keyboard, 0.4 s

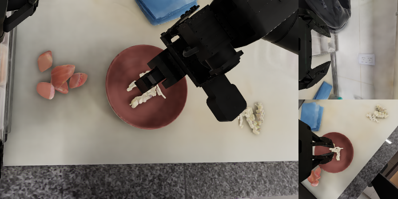R 239 665 181, 0 100 0, -77 0 -64, 19. L -61 527 337, 6 28 96, 100 2 -7, 95. Camera 716, 33 92 20, 94 -34 0

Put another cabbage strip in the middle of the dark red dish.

R> z5
